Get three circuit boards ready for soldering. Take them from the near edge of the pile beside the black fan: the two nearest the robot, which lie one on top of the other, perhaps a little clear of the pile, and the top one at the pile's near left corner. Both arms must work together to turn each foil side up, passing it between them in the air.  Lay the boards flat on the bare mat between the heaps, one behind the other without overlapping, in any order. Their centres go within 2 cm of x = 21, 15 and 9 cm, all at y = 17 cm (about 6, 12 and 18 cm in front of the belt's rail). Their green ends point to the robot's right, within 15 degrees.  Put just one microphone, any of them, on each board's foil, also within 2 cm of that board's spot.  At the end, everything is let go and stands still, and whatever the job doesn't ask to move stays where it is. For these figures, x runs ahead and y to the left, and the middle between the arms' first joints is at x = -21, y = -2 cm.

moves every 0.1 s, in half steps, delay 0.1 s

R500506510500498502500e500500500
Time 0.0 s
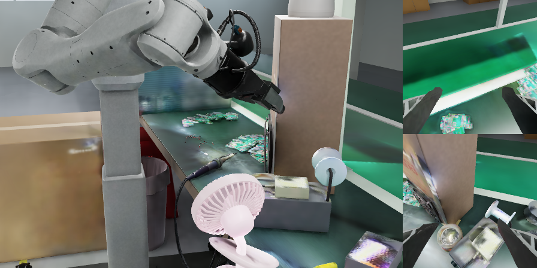C518 R530549448566559546557500418082e423530460 L521546627581558497495502400083e406536589

R496526534500492508500e498498500
R489550569500484516500e494496499
R481568602499478522500e492494500
R466576630498472526500e489494502
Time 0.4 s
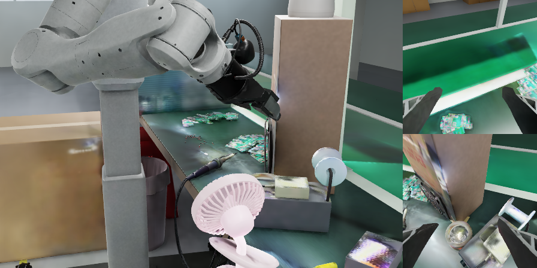C518 R529558460555566551564506424082e422529460 L521546627581558497495502400083e406536589

R450578646497466528500e487492501
R435574655498464526500e485492501
R423564654498464524500e485490501
R415550646499466522500e485490501
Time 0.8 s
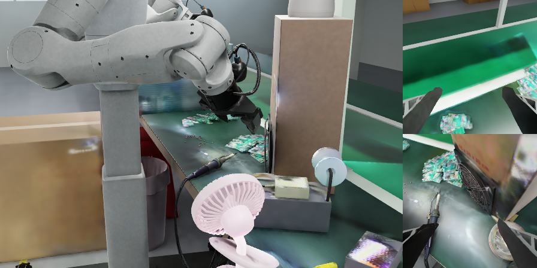C518 R517573489529576559578517440082e419528460 L521546627581558497495502400083e406536589

R415536630500468518500e485492501
R424522609501474513500e487492501
R439512582502480509500e489492502
R460506548501488506500e494496501
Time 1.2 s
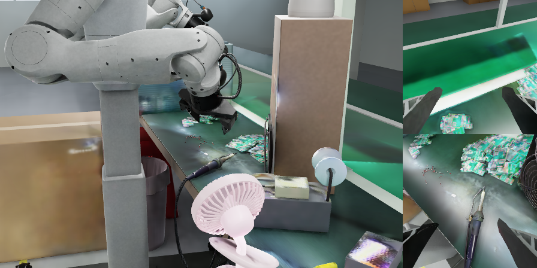C518 R502579511510578562586525455082e417526460 L521546627581558497495502400083e406536589

R483502520e498498500
R495500505
hold
hold
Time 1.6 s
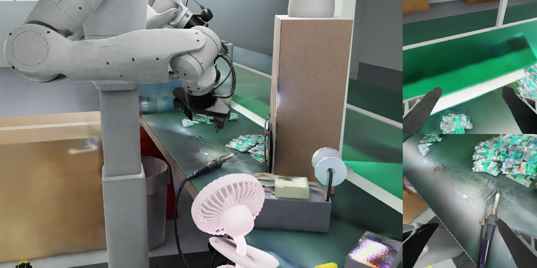C518 R500579513508578562586526457082e417526460 L521546627581558497495502400083e406536589

hold
R501500506e502502500
R505502522502496500500e514510503
R512504544506490499500e530522505
R517508566508486500500e546532507
R518508585507480498500e559538510
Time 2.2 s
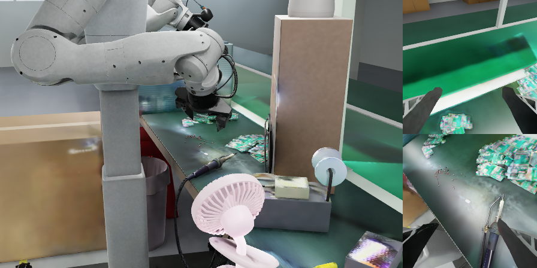C518 R501580521504576565588528462082e423530461 L521546627581558497495502400083e406536589

R519508599507476498500e573542514
R517508609505470497500e587542515
R512510610499466494500e597540517
R508512609494462490500e606532520
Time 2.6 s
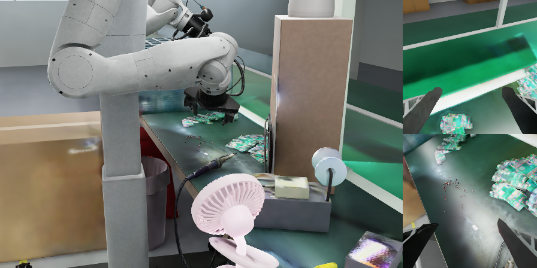C518 R504583541493575566595526481082e438537464 L521546627581558497495502400083e406536589

R504518600488460489500e615526520
R506524584483458486500e620516521
R509532564478458482500e620506521
R517540541470460478500e619496519
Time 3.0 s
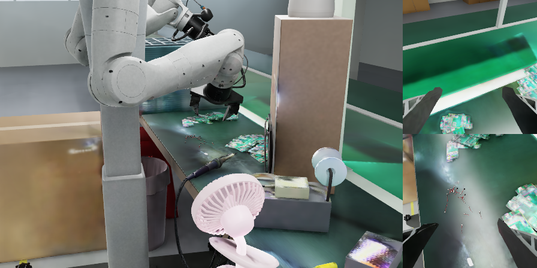C518 R505587557484582556598518503082e458541467 L521546627581558497495502400083e406536589

R529546517465464475500e617486518
R542548498463468473500e609476516
R554546480462472470500e601470514
R566542465462476470500e591466514
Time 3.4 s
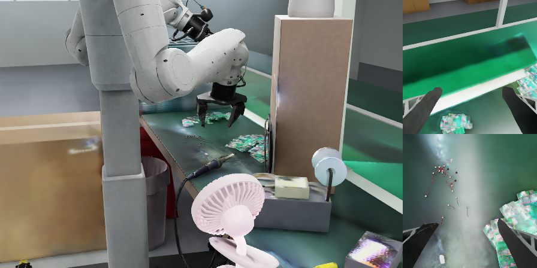C518 R511596560489595530597504524082e479538470 L521546627581558497495502400083e406536589

R573534456463480473500e580464511
R573524454467486474500e566466508
R566516458475490477500e552470505
R552510465481492483500e536476503
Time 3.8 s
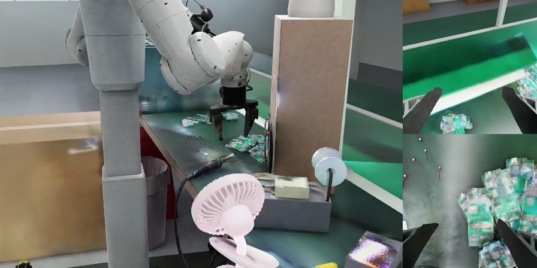C518 R524602551504600507593493537082e494532473 L521546627581558497495502400083e406536589

R535504476488496489500e522484501
R517500490495498495500e510494502
R507500498
hold
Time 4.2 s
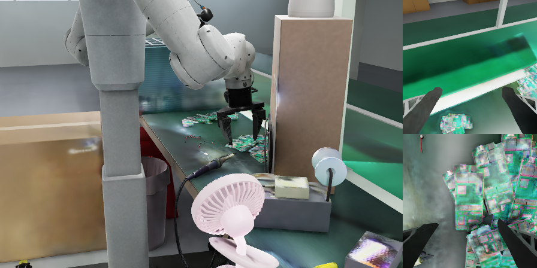C518 R530603547511599500591490540082e498529473 L521546627581558497495502400083e406536589

hold
hold
R502502500498500500465
R502506500498500501465
R502506500498500501477
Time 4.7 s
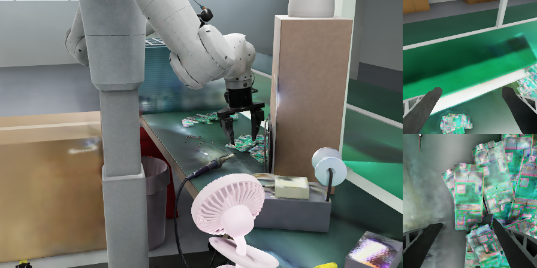C518 R530604547511599499591490540062e498529473 L521546627581558497495502400083e406536589

R502506499498500501495
R502506499
R502506500498500501500
R502506500e515490508
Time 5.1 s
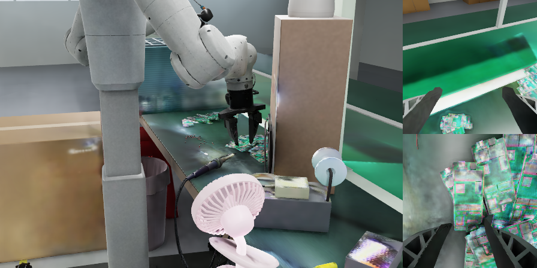C518 R530605547510599498591492540048e499529474 L521546627581558497495502400083e406536589

R502506500496500501500e517488506
R507506496
R502506499
R500506498
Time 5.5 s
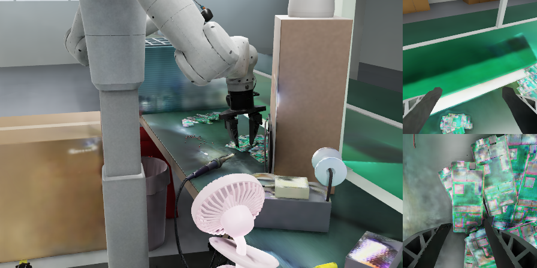C518 R531606547509599496591493540048e500528476 L521546627581558497495502400083e406536589

R500506500
R498506500
R498506500
R498506500e508494500
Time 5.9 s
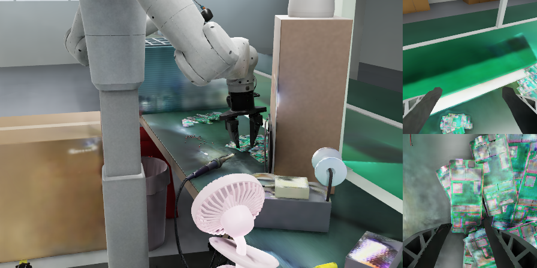C518 R531607547510599496591493540048e501527476 L521546627581558497495502400083e406536589

R498506501e510492500
R503504497
R503504497
R500506498
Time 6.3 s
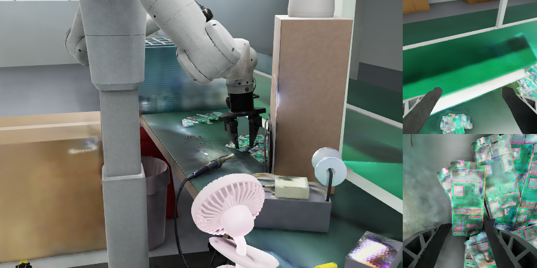C518 R531608547509599496591493540048e501527476 L521546627581558497495502400083e406536589

R500506498
R498506500
R498506500
R498506500
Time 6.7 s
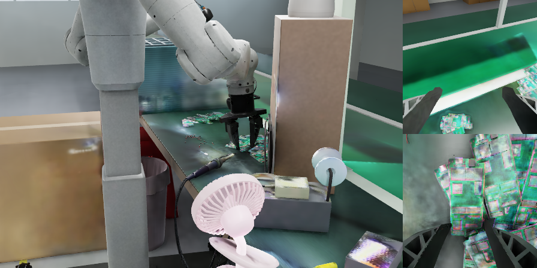C518 R531609547510599496591493540048e501527476 L521546627581558497495502400083e406536589

R498506500
R498506501
R498506501
R500500500
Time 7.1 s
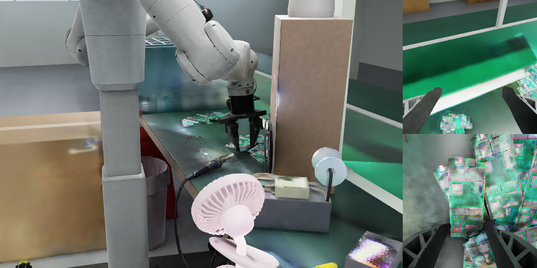C518 R531609547510599496591493540048e501527476 L521546627581558497495502400083e406536589

R500500500
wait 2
R500500500500500500481
R500502500500500500481
R500500500500500500489
